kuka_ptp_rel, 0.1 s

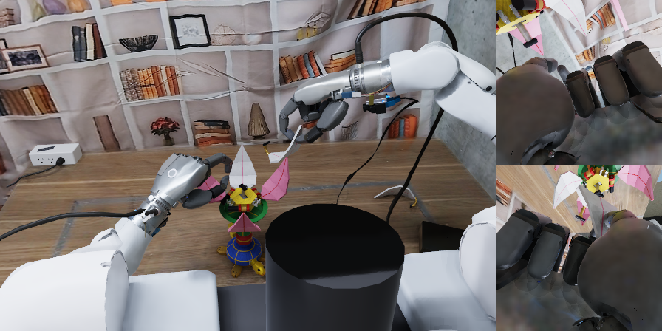R joints -21 -62 -20 -115 7 20 53, 463 -87 375, -15 35 -92, -76 -63 -11, 2, tips -26 -165 220, -24 -173 221, -7 -148 128, 12 -151 122, 32 -151 116. L joints 61 34 11 -103 61 -30 29, 503 41 272, 51 -75 -43, 57 -7 82, 4, tips -35 160 224, -36 171 225, -12 147 136, 10 150 133, 29 151 125. Camera -204 71 813, 80 -8 -59, -10 -99 0

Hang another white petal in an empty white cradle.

R: PTP_REL {A1 0.39, A2 0.85, A3 -1.52, A4 0.75, A5 -1.19, A6 2.82, A7 0.88}
R: GRIP(0.0)
L: GRIP(4.2)
